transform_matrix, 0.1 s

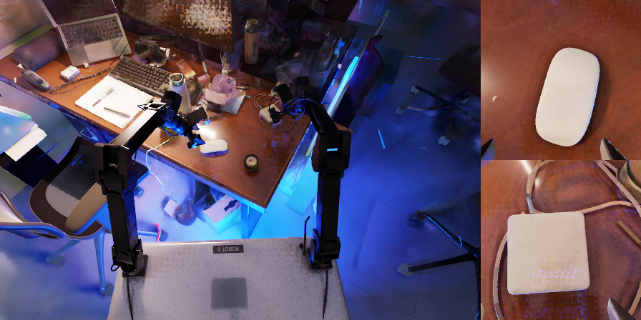R 573 -230 74, 53 30 -80, 48 -88 -1, 84. L 451 101 87, 21 -52 -83, -93 -36 -1, 71. Camera -177 -33 886, 54 -2 -84, -4 -100 0
right matrix: 0.701 0.483 0.525 0.573 0.381 -0.876 0.297 -0.230 0.603 -0.008 -0.798 0.074; gripper: 0.084
left matrix: 0.289 -0.934 0.209 0.451 -0.777 -0.356 -0.519 0.101 0.559 -0.012 -0.829 0.087; gripper: 0.071

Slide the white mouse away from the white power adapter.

right matrix: 0.701 0.482 0.525 0.573 0.381 -0.876 0.296 -0.230 0.603 -0.007 -0.798 0.074
left matrix: 0.305 -0.934 0.185 0.447 -0.778 -0.356 -0.518 0.101 0.550 0.015 -0.835 0.082; gripper: 0.072
